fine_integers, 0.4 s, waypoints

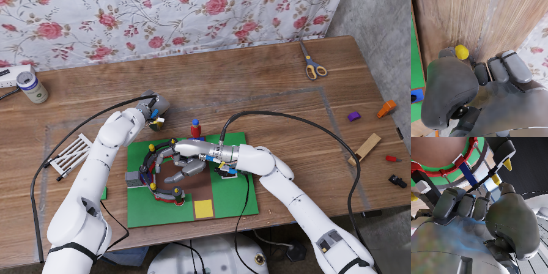R 450 100 162, -43 75 -49, -86 -51 -3, 27, tips -67 -146 225, -64 -182 227, -24 -140 128, -9 -151 127, 10 -155 115. L 710 105 21, 9 25 -96, 95 -32 0, 39, tips -70 149 209, -69 197 210, -31 151 116, -11 156 108, 6 158 101. Camera 112 38 1037, 45 -8 -89, -17 -98 0
44996,10011,16249,-20444,11445,11675,2696,-6696,-14634,22479,-6388,-18238,22691,-2377,-14007,12762,-890,-15123,12686,1004,-15475,11525,71027,10452,2142,-24136,-17251,-3275,3919,-6958,14868,20896,-6861,19713,20955,-3054,15118,11551,-1074,15588,10821,593,15822,10117

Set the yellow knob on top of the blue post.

44989,10022,16247,-20438,11449,11662,2997,-6651,-14718,22459,-6380,-18216,22685,-2378,-14008,12759,-891,-15124,12686,1004,-15476,11525,70970,10531,2162,-24151,-17285,-3351,0,-6618,15525,20729,-6565,19028,20815,-3054,15119,11551,-1076,15592,10813,591,15826,10111
